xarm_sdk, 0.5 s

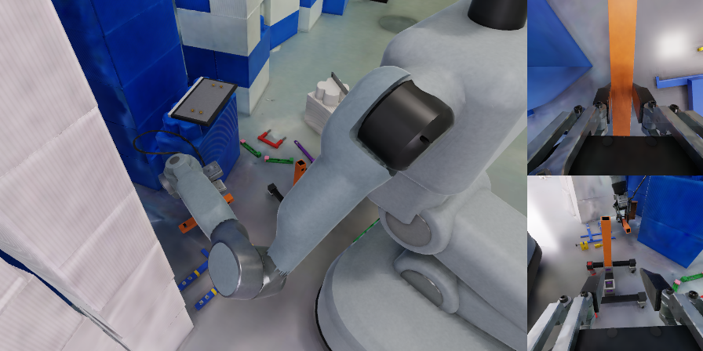R 300 -172 271, 24 85 -46, 97 -24 7, 47. L 462 264 91, 17 -25 -95, -97 12 -20, 24. Camera -143 566 1000, 50 -44 -75, -66 -75 0
right.set_servo_cartesian([300.5, -172.1, 271.1, 171.9, -62.0, 83.6])
right.set_gripper_position(393)
left.set_servo_cartesian([462.4, 264.4, 90.9, -168.1, -13.1, -99.7])
left.set_gripper_position(200)

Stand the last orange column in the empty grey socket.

right.set_servo_cartesian([344.9, -203.6, 286.7, 169.6, -61.8, 84.1])
right.set_gripper_position(399)
left.set_servo_cartesian([423.8, 215.4, 116.2, -162.6, -21.0, -96.2])
left.set_gripper_position(0)
